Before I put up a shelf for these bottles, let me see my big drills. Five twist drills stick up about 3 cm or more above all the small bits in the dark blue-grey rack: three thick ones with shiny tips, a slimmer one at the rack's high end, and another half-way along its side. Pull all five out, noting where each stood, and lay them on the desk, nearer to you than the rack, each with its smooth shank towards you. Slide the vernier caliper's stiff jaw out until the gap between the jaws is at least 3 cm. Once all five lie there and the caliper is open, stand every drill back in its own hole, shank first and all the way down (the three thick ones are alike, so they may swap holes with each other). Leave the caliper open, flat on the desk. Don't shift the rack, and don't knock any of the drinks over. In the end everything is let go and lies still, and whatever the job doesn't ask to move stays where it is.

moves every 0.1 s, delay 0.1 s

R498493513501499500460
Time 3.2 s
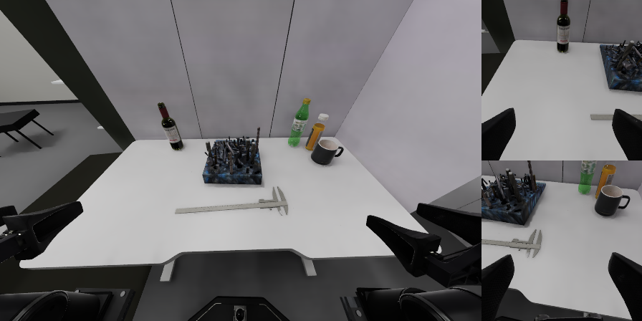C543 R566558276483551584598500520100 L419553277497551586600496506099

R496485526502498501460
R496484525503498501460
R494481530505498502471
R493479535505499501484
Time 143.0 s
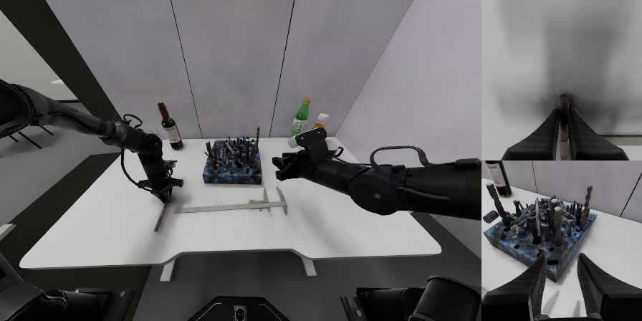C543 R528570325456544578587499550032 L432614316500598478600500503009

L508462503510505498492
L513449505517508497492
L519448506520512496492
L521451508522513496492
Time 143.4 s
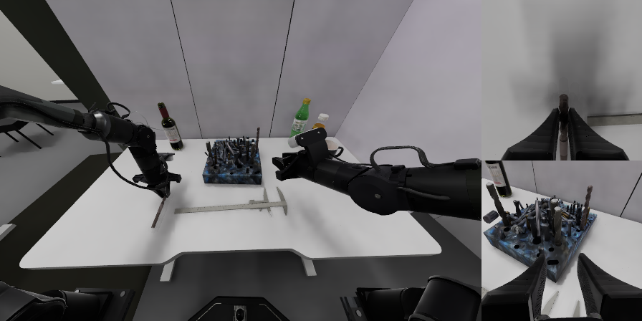C543 R528570325456544578587499550032 L435601317502600491600498496009

L523457510522514495492
L525459511523514495492
L527462512523514495492
L529463512523514495492
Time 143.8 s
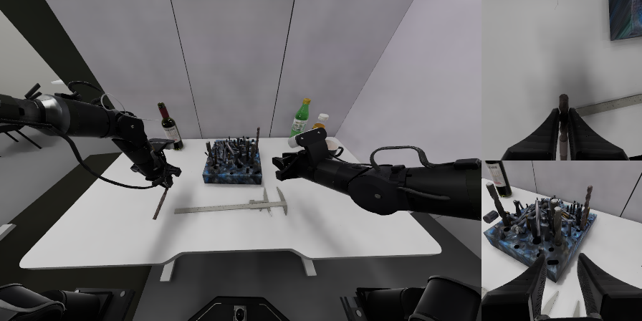C543 R528570325456544578587499550032 L442590319507599514598496480009

L529465512523514495492
L530466513523514494492
L531467513524513494492
L532467513524513493492
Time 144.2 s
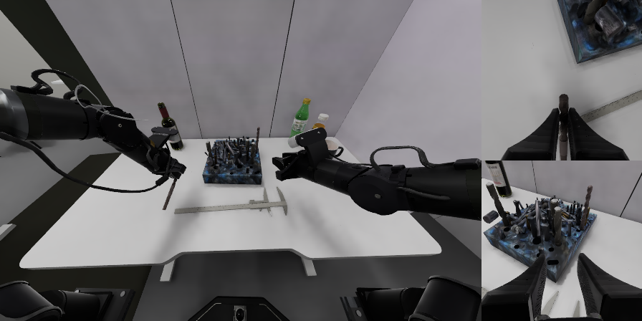C543 R528570325456544578587499550032 L451581322517593534593497464009

L533467513524513493492
L533466514525513493492
L535467514525513492492
L537467514525512492492
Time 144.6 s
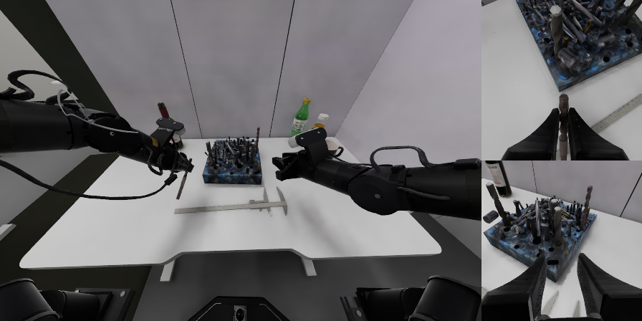C543 R528570325456544578587499550032 L461575325529581551587500450009

L538467514525512492492
L540466514525512490492
L542467515525512490492
L544469515525511490492
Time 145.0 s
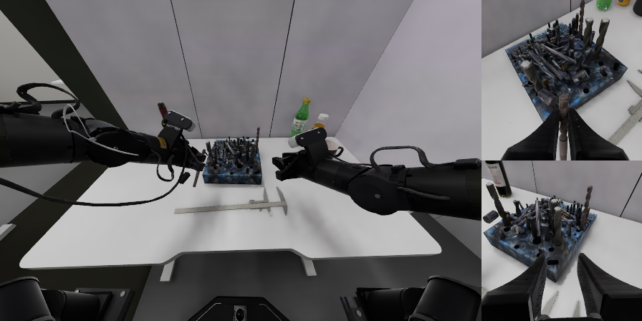C543 R528570325456544578587499550032 L473567328543563564579508439009

L531477511517507492492
L532480510516506492492
L536481511516507491492
L534482510515507492492
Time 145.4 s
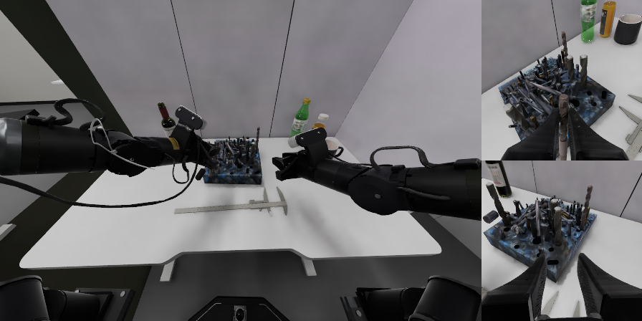C543 R528570325456544578587499550032 L484564331553548570574514434009

L532488510513506492492
L530492509511506493492
L528494509510505494492
L520495508508503495492
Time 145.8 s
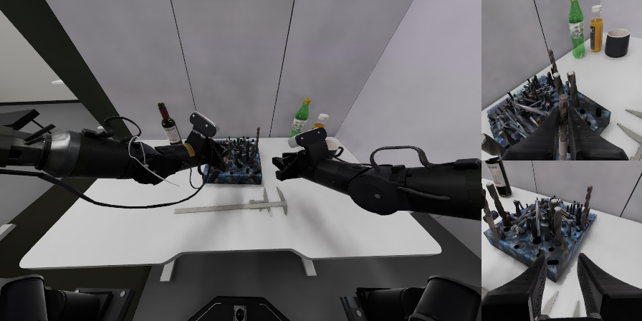C543 R528570325456544578587499550032 L492567333559539570571517431009

L514495508506501495492
L509494507505500496492
L507494506504500496492
L506495506503500496492
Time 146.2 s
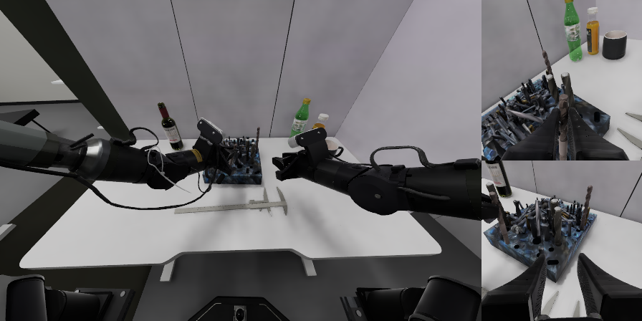C543 R528570325456544578587499550032 L495569335560536571570518431009

L505496505503500496492
L504497505503500497492
L503497505502499497492
L503495505502499497492
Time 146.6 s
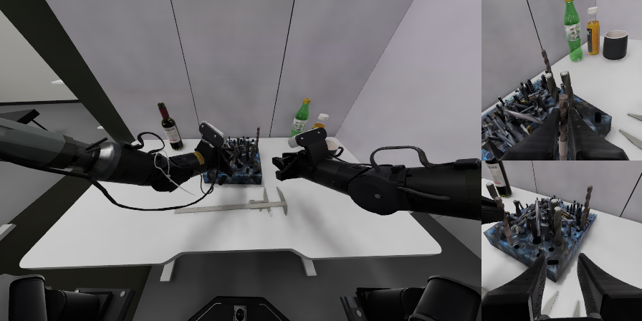C543 R528570325456544578587499550032 L495572335561536571570518431009

L503492504502500497492
L502491503502500497492
L502490503502500497492
L502490503502500497492
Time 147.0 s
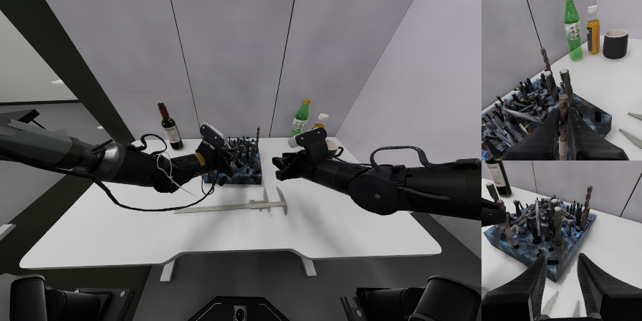C543 R528570325456544578587499550032 L495572335561536571570518431009

L503490503502500498492
L503491503502500498492
L502491503
L502492503
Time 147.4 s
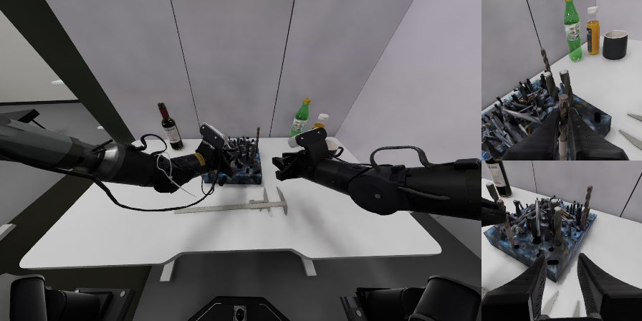C543 R528570325456544578587499550032 L496572335561535571570517431009

L502493502
L501495501
L500497501
L500497500
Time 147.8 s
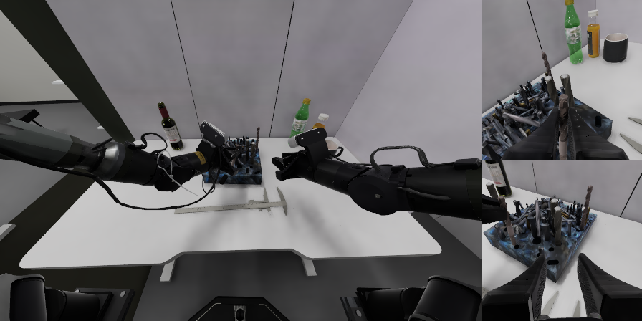C543 R528570325456544578587499550032 L496571336561534571571517431009

L500498500
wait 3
L500502499
L501505499
L500507499
L499510499
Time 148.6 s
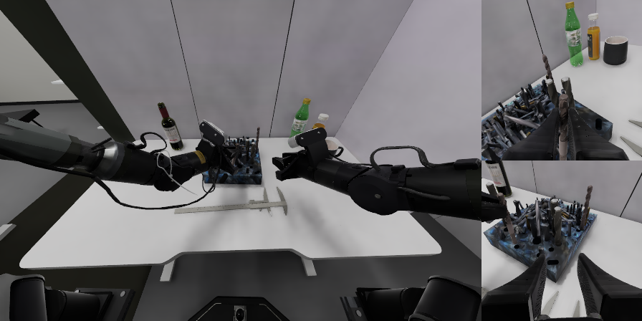C543 R528570325456544578587499550032 L496569336562531572571518432009

L499514499
L499517498498500503492
L498518498498500503492
L498518498498500503492
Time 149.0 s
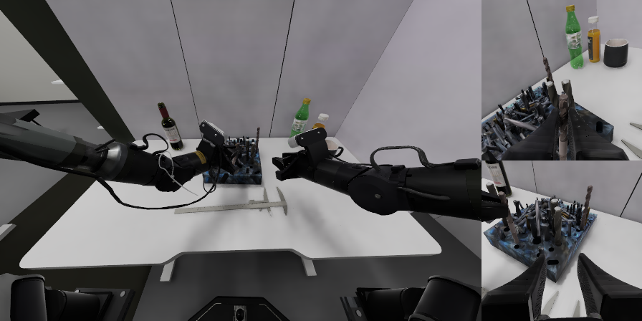C543 R528570325456544578587499550032 L497570337562531572571518432009

L498518498498500502492
L498518497498500503492
L497518497498500502492
L497517497498499501492
